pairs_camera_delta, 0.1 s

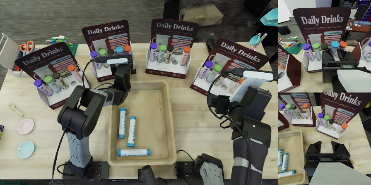R 338 20 713, 11 -33 94, 99 11 -7, 49. L -96 -195 875, -15 -82 55, 99 -12 9, 26. Camera 844, -2 -43 -90

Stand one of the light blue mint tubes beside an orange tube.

R: position x=+0 y=+0 z=+0 rotation rx=+0.0 ry=-0.1 rz=+0.0 grip=+1 | L: position x=+0 y=+3 z=+7 rotation rx=-0.9 ry=-0.7 rz=-0.2 grip=-16
